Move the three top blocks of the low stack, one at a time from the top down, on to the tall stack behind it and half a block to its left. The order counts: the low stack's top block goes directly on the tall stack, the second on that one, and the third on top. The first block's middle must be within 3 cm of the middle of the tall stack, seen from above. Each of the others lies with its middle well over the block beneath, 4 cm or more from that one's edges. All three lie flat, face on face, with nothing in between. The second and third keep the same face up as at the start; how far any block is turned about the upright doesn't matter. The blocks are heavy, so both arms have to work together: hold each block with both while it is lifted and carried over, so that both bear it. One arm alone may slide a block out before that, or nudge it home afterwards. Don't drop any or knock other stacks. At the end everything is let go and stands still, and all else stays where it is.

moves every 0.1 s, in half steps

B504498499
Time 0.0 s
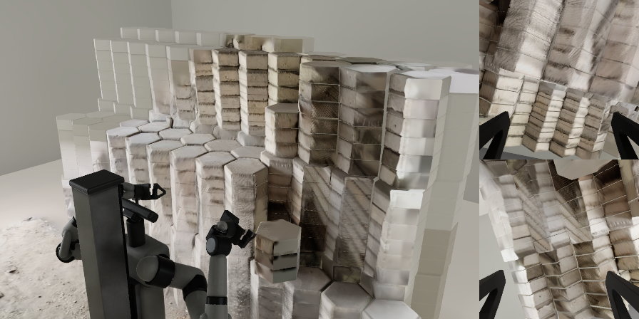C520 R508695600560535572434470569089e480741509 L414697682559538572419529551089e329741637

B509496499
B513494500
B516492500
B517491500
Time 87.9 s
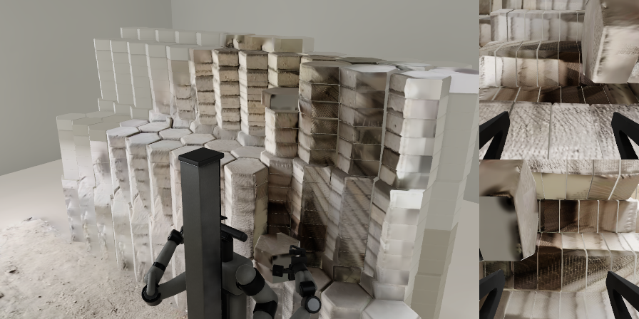C520 R556755651481501598500400501090e517810560 L487755709600499497501600501090e405811656

R498550501 L505554493
R498558501 L505560493
R498560501 L505562493
R498556501 L505560493
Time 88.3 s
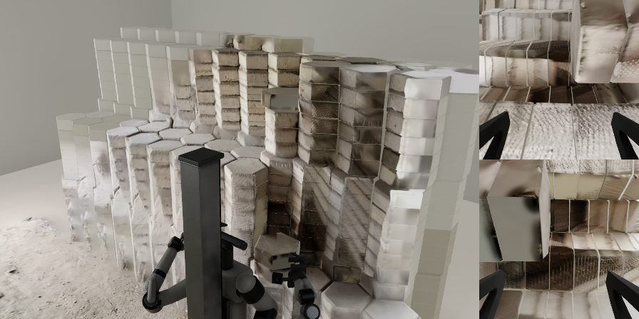C520 R556765651481501598500400501090e517819560 L487764709600499497501600501090e405820656

R498550501 L506552492
R500540500 L505544493
R500530500 L505532493
R498522501 L505526493
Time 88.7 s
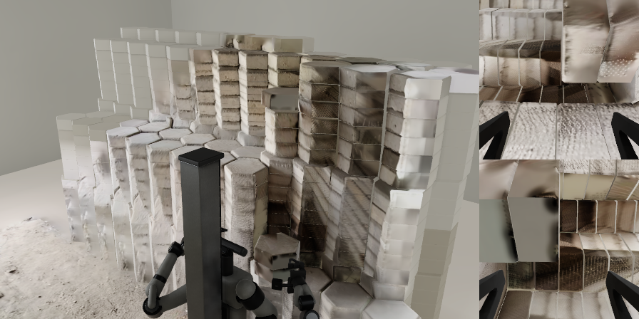C520 R556771651481501598500400501090e517826560 L487770709600499497501600500090e405826656

R500520500 L505524493
R500522500 L505526493
R500520500 L505524493
R500518500 L506522492
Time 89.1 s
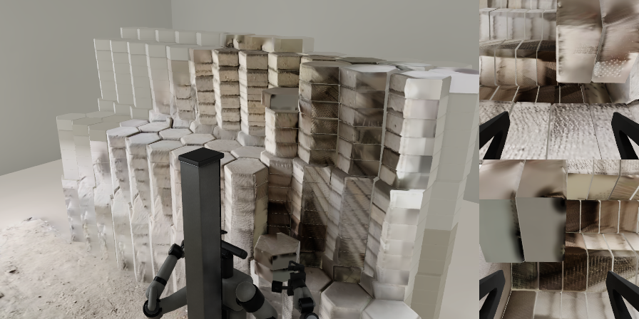C520 R556774651481501598500400501090e517829560 L487773709600499497501600500090e405829656

R500518500 L505522493
R498512501 L505514493
R500504500 L505508493
L506506492
L506506492
L505506493
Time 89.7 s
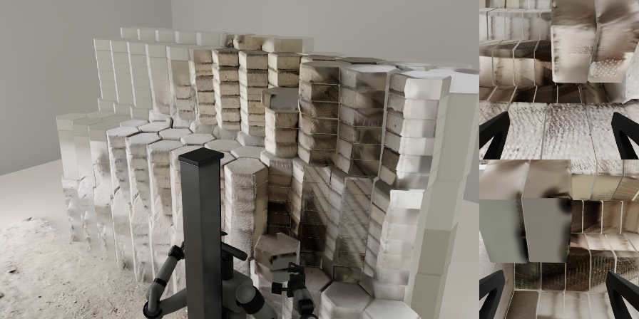C520 R556775651481501598500400501090e517831560 L487775709600499497501600500090e405831656

L505506493
L503506495
L502504496
L500504497
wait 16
B495499500
B490499500
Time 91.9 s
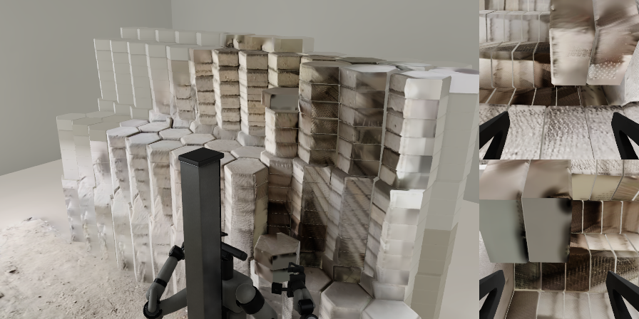C520 R556775651481501598500400501090e517831560 L488775708600500496501600500090e405831656

B485499500
B482498500
B481498500
B481498500
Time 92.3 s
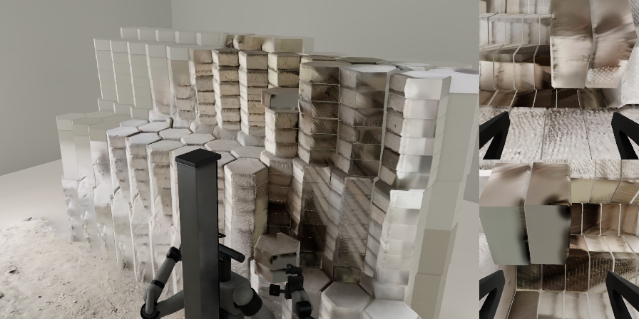C520 R553775647481501598500400501090e515831556 L485775705600500496500600500090e402831653

B481498500
B481499500
B481499500
B481499500
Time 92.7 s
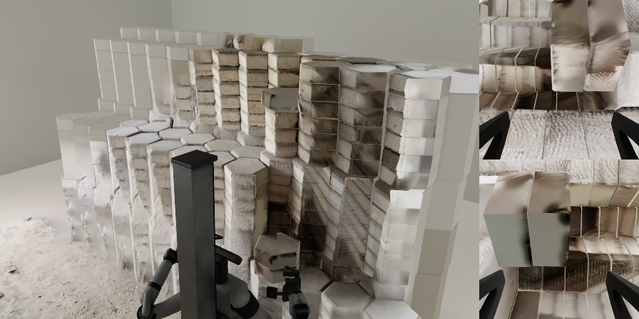C520 R550775644481501598500400501090e512831553 L482775701600500496500600500090e399831649

B481498500
B481498500
B481498500
B482498500
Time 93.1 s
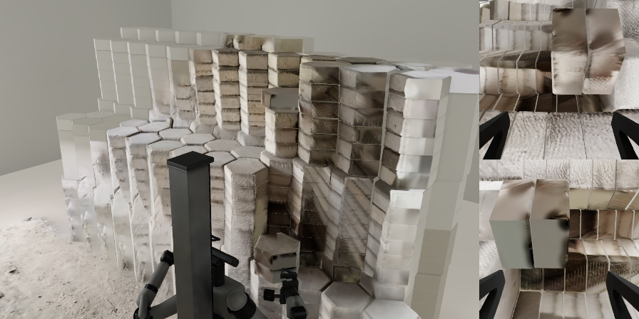C520 R547775640481501598500400501090e508831549 L479775697600500496500600500090e396831645

B482499500
B482499500
B481499500
B481498500
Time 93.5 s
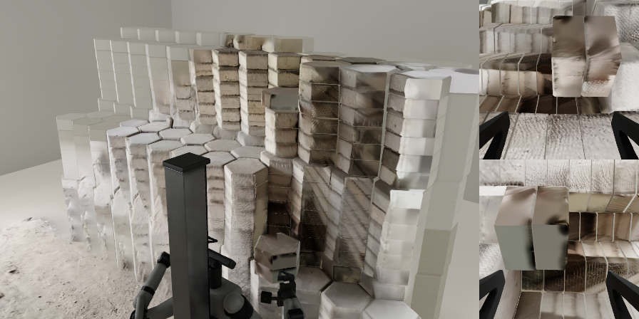C520 R544775636481501598500400501090e505831545 L476775693600500496500600500090e393831641

B481498500
B481498500
B481498500
B481499500
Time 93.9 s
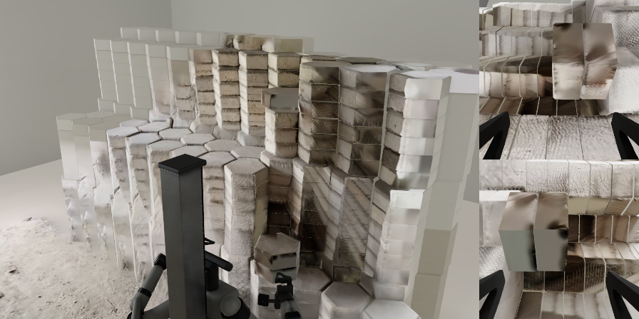C520 R541775632481501598500400501090e502831541 L473775690600500496500600500090e390831637

B481499500
B481499500
B481498500
B481498500
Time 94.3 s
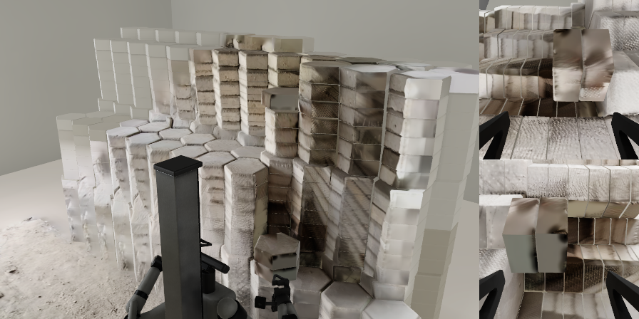C520 R538775628481501598500400501090e499831537 L470775686600500496500600500090e387831634

B481498500
B481498500
B481499500
B481499500
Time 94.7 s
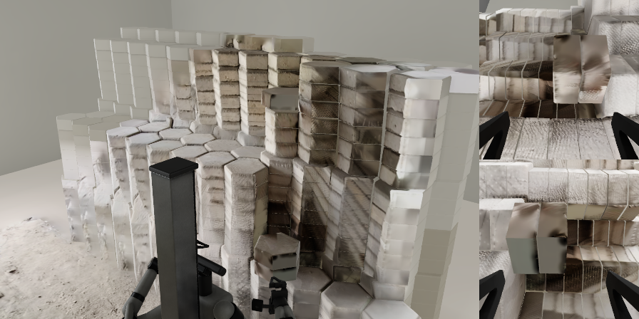C520 R535775625481501598500400501090e497831534 L467775682600500496500600500090e384831630

B481499500
B481498500
B481498500
B481498500
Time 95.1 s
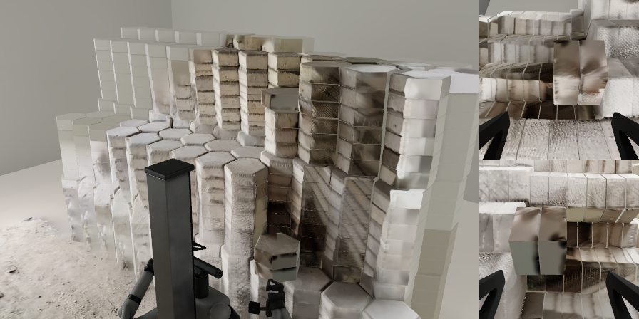C520 R532775621481501598500400501090e493831530 L464775678600500496500600500090e381831626

B481498500
B481499500
B481499500
B482499500
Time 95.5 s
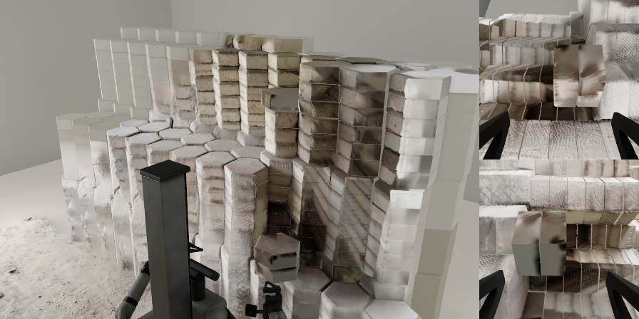C520 R529775617481501598500400501090e490831526 L461775674600500496500600500090e378831622

B482498500
B482498500
B481498500
B481498500
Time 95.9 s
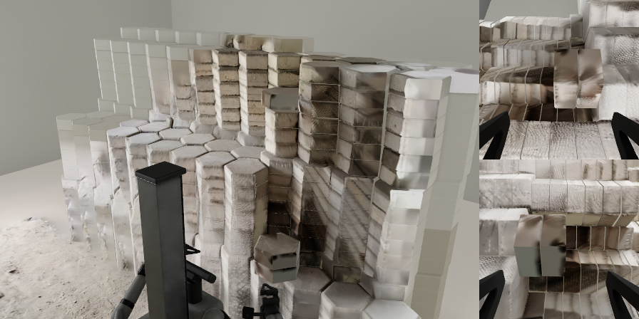C520 R526775613481501598500400501090e487831522 L458775670600500496500600500090e375831618

B481499500
B481499500
B481499500
B481499500
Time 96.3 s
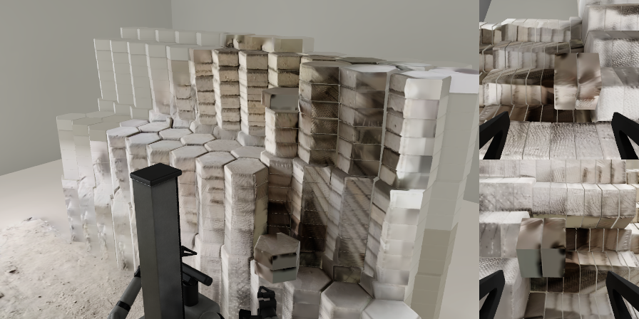C520 R522775609481501598500400501090e484831518 L455775667600500496500600500090e372831615

B481498500
B486498500
B491498500
hold
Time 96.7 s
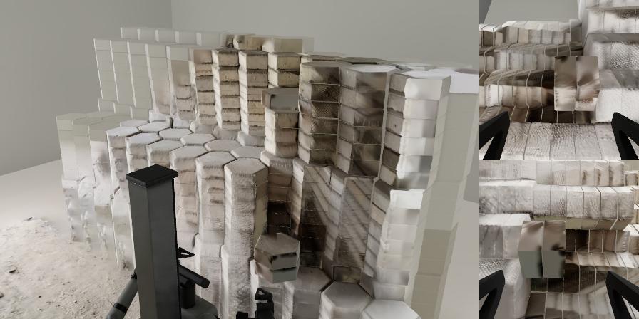C520 R520775606481501598500400501090e482831515 L452775664600500496501600500090e370831612

hold
hold
hold
R529502512499498498460 L509502526
R555502524496496498460 L516502552
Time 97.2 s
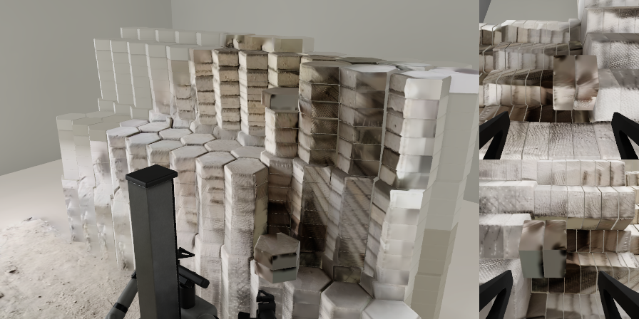C520 R524776607480502598500400502065e486830515 L453776667600500496500600500090e369832614

R566498528496496498460e598510519 L519498565e507516589
R560498533495494497460e593508526 L524496556500502500500e512516582
R559498539495496494461 L530496548
R556496541495496494477 L534496542
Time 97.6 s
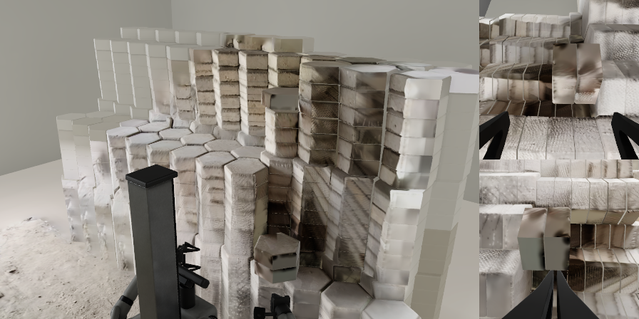C520 R536776614476505597500400505001e505829519 L458776677600500495500600499090e370833629

R555496545495496497500 L537496537
R556496547495496497500 L539498533503502500500
R554498548495496497500 L540498531
R550498549496496495500 L543496532
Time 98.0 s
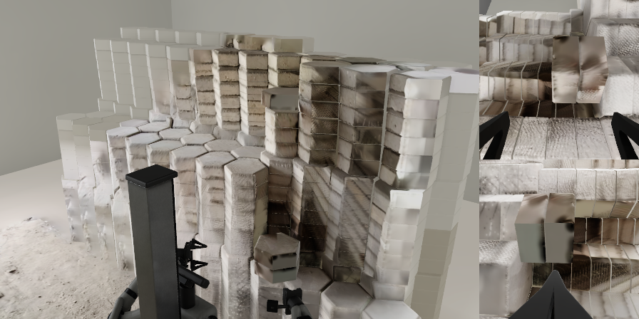C520 R547776622473508596500400508000e518823521 L465776683600500494500600500090e370830638

R546496553496496495500 L544496530
R543496553496496495500 L542498530
R538496557496496495500 L543498529
R534496561495496494500 L545498528
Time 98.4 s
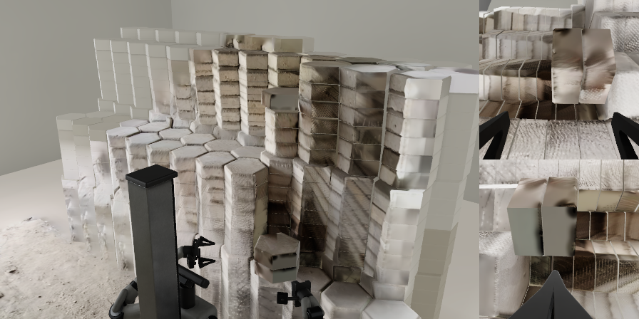C520 R557776635471511595499401511000e532811526 L475775689600499494501600500090e370825648

R528496563495496494500 L545498525500502500500e493452548
R526494564498496494500 L543498526e493444548
R527498566496496495500 L547504528
R525498566495496494500 L548508525
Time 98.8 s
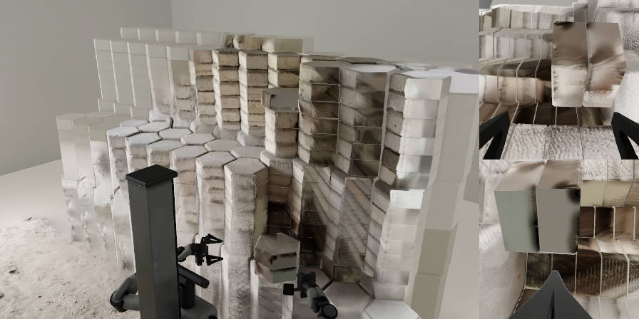C520 R564776648469513594498401513000e541795533 L484775694600499493501600499090e370816657

R523496567493496492500 L546502526
R522498568495496494500 L545500525
R519502565495496494500 L544502523
R513514568495496494500 L538506520e511444535
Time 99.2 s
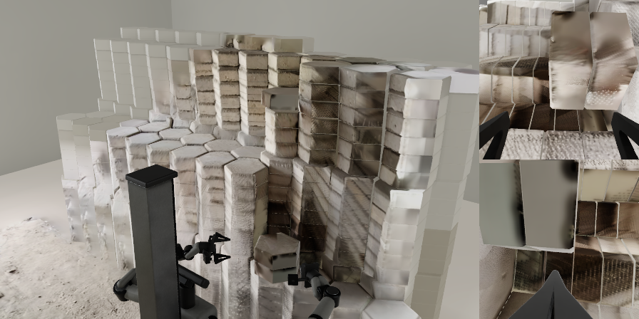C520 R569774661467514593495401514000e547774544 L492775698600499493501600499090e372808665

R511524565495496497500 L534508518e509450529
R507530554494496500500 L529518515
R502522543 L520522512
R499516535 L513512512
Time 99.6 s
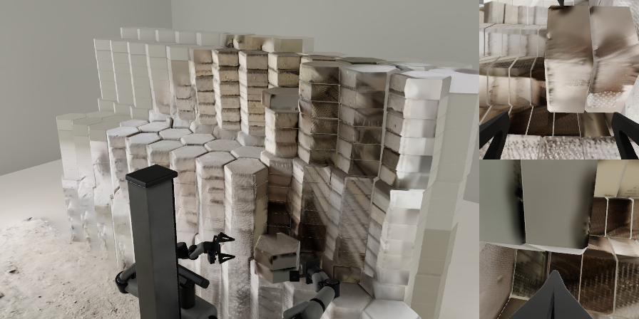C520 R571778671466517593494401516000e548766556 L497777699600499492501600500090e374801669

R499516530 L512512511
R500512524 L511510509
R498508520e505516515 L508508509
R500504516e505520509 L506506510
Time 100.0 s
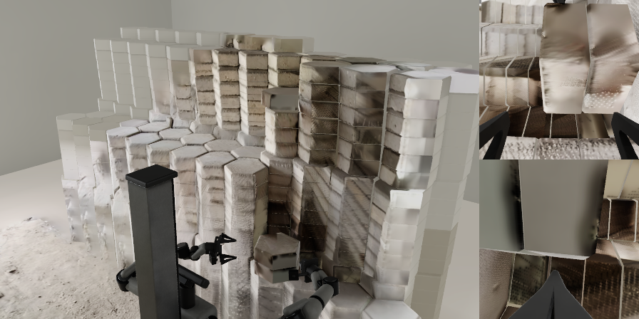C520 R570779675465517592494401515000e549766561 L498778700600499492501600500090e374799670

R503510513 L505506509
R503512513 L506508508
R500508516 L506508508
R500502516 L506508508
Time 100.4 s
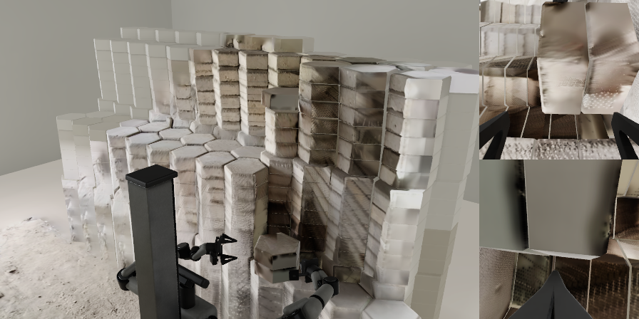C520 R571781678465518592494402517000e549768563 L499779700600499492501600500090e375798670

R498500510 L505504509
R500500506e503512500 L502504509
Re502512499 L501504507
R503502500 L501502507
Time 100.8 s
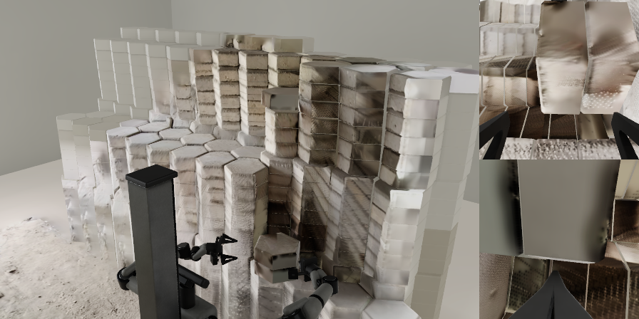C520 R570781679465517592494401516000e549768564 L499779701600499492501600500090e375798671

R504504499 L501502507
R504502499 L501504504
L501504502
hold
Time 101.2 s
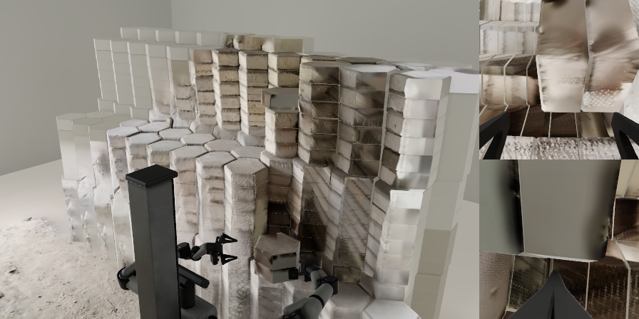C520 R570781679465517592494401516000e549768564 L499779701600499493501600500090e375798671

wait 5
R493502516
R483500533
R472500532500496500500
R461500523500494500500
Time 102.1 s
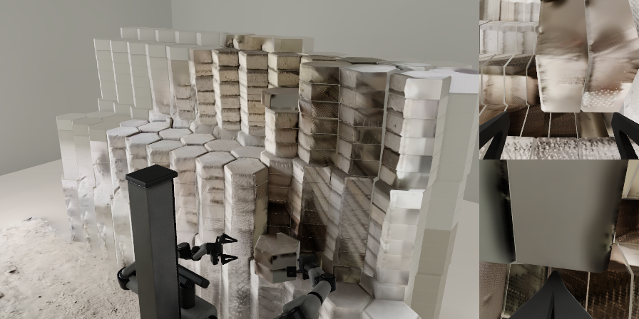C520 R569781683466518592493402516000e549768566 L499779701600499493501600500090e375798671

R465502514500494500500
R462502511498492501500
R465500509500492500500e500510503
R455500512500490500500e500510503
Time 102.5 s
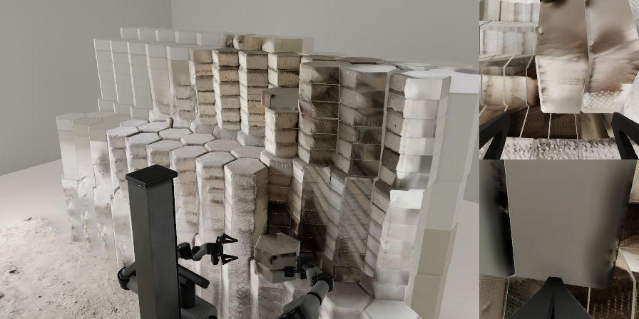C520 R567781684466518592493402517000e549768565 L500779701600499493501600500090e375798671

R445498510501490502500
R438500508501492502500
R429500503500496500500
R419500499499498498500
